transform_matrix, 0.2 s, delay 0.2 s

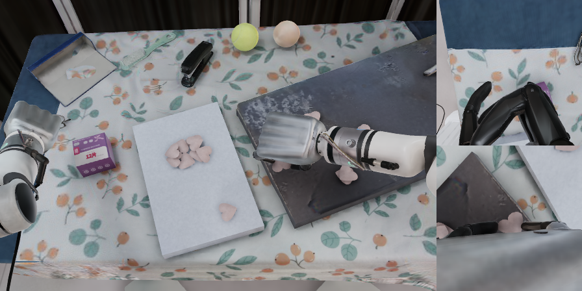R 373 -41 73, -3 3 -100, 29 96 2, 30, tips -13 96 120, -24 123 139, -27 82 85, -45 82 84, -55 84 61. L 371 417 105, -13 11 -99, 99 -2 -13, 53, tips 31 87 124, 48 130 135, 39 81 78, 58 80 75, 65 81 53. Camera 21 16 740, 50 8 -86, 4 -100 -7
right matrix: -0.957 0.289 -0.034 0.373 0.288 0.957 0.026 -0.041 0.040 0.015 -0.999 0.073; gripper: 0.030; thumb: -0.013 0.096 0.120; index: -0.024 0.123 0.139; middle: -0.027 0.082 0.085; ring: -0.045 0.082 0.084; little: -0.055 0.084 0.061
left matrix: 0.035 0.991 -0.132 0.371 0.994 -0.020 0.111 0.417 0.108 -0.135 -0.985 0.105; gripper: 0.053; thumb: 0.031 0.087 0.124; index: 0.048 0.130 0.135; middle: 0.039 0.081 0.078; ring: 0.058 0.080 0.075; little: 0.065 0.081 0.053

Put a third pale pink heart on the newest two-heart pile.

right matrix: -0.960 0.279 -0.009 0.373 0.279 0.960 0.018 -0.106 0.013 0.015 -1.000 0.072; gripper: 0.014; thumb: -0.013 0.096 0.121; little: -0.055 0.084 0.062
left matrix: 0.036 0.991 -0.131 0.371 0.993 -0.022 0.112 0.417 0.108 -0.134 -0.985 0.105; gripper: 0.055
